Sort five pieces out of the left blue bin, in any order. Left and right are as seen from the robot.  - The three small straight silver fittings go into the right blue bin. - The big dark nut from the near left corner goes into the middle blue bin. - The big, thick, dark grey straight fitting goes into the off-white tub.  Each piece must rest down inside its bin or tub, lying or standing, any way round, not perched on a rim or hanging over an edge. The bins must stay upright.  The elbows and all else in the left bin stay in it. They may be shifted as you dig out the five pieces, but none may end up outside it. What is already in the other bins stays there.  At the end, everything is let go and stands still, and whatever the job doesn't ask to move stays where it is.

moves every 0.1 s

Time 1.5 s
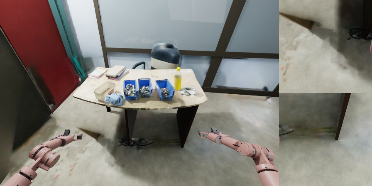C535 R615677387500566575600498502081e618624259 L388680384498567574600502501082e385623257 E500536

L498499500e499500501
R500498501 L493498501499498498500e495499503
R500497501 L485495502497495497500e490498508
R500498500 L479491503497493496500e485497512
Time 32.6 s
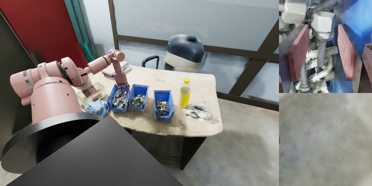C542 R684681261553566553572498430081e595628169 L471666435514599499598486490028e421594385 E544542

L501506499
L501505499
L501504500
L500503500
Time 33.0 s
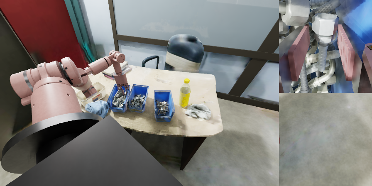C542 R684681261553566553572498430081e595628169 L471668435514599500598486490028e421595384 E544542

L500503500
hold
hold
hold
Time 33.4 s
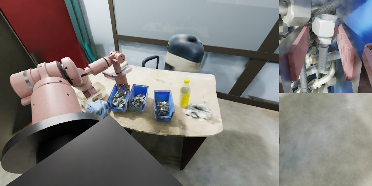C542 R684681261553566553572498430081e595628169 L471669435514599500598486490027e421595384 E544542

hold
L501500500500500500473
L501500500500500500473
L500500500500500500478
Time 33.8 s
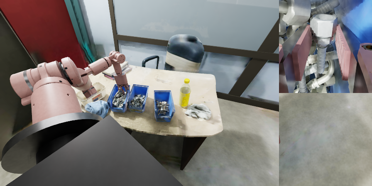C542 R684681261553566553572498430081e595628169 L472669435514599499598486490023e421595384 E544542

L500500500500500500478
L500500499500500500478
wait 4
L500490500
L500480500
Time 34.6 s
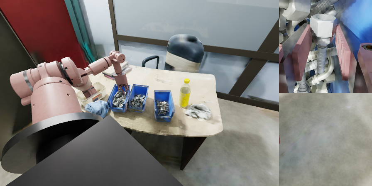C542 R684681261553566553572498430081e595628169 L471667434514599499598486489023e421594385 E544542

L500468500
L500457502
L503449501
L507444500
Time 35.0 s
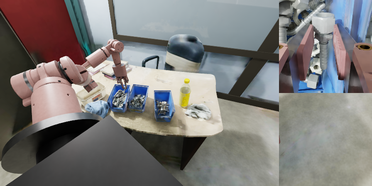C542 R684681261553566553572498430081e595628169 L472648433514599498598486490010e422588389 E544542

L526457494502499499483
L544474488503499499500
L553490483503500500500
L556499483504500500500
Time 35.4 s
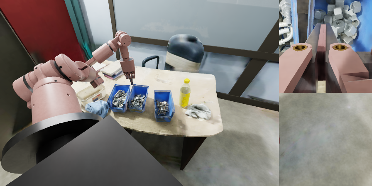C542 R684681261553566553572498430081e595628168 L490638428514599503599486492000e431584392 E544542

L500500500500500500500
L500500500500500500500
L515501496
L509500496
